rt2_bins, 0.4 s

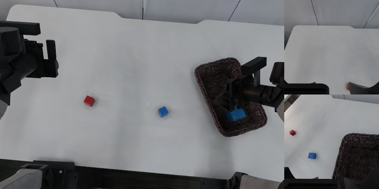R 291 -271 148, 42 62 -66, 56 -75 -35, 59. L 331 301 252, 72 0 -70, -1 -100 -1, 74. Camera 21 1 877, 35 0 -94, 5 -100 2

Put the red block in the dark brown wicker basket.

0 127 166 122 125 121 141 48 128 128 128 128 128 128 0
